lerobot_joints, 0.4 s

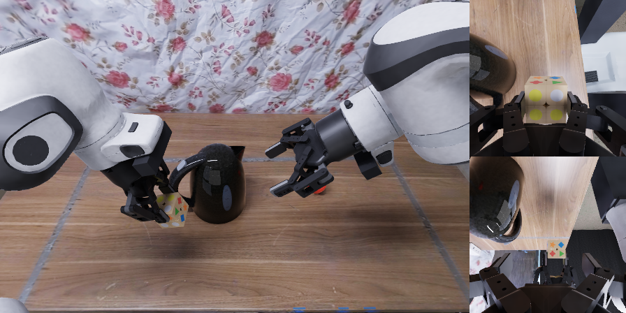R joints 23 -34 -12 -158 51 124 28, 339 -39 310, -1 74 -67, -100 0 1, 85. L joints -51 -56 52 -163 25 123 24, 315 166 240, -2 -36 -93, -99 10 -2, 46. Camera 11 42 688, 70 -2 -72, -1 -100 2
{"right_j1.pos": 23.2, "right_j2.pos": -33.7, "right_j3.pos": -12.1, "right_j4.pos": -157.7, "right_j5.pos": 51.0, "right_j6.pos": 123.8, "right_j7.pos": 27.7, "right_grip.pos": 100, "left_j1.pos": -51.1, "left_j2.pos": -55.8, "left_j3.pos": 52.1, "left_j4.pos": -163.2, "left_j5.pos": 24.6, "left_j6.pos": 123.1, "left_j7.pos": 24.1, "left_grip.pos": 54}

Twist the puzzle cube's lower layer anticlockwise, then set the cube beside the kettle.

{"right_j1.pos": 27.2, "right_j2.pos": -30.8, "right_j3.pos": -13.8, "right_j4.pos": -158.6, "right_j5.pos": 60.3, "right_j6.pos": 126.1, "right_j7.pos": 20.8, "right_grip.pos": 100, "left_j1.pos": -56.5, "left_j2.pos": -55.3, "left_j3.pos": 50.2, "left_j4.pos": -160.3, "left_j5.pos": 19.3, "left_j6.pos": 125.1, "left_j7.pos": 18.6, "left_grip.pos": 8}
